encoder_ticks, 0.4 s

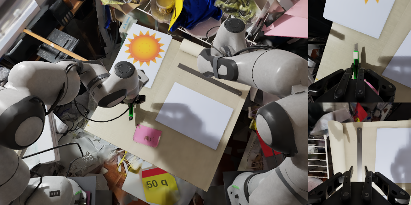R joints 32 15 -19 -131 8 146 125, 520 -269 102, 0 0 -100, -87 48 0, 42. L joints 6 22 -39 -139 29 151 -54, 388 104 45, -2 1 -100, -6 -100 -1, 18. Camera 3 14 1207, 32 -1 -95, -3 -100 0
2412,2223,1835,554,2143,3706,3473,42,2121,2299,1607,471,2380,3771,1430,18

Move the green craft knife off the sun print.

2412,2223,1835,554,2143,3707,3473,42,2121,2306,1636,462,2403,3804,1454,0
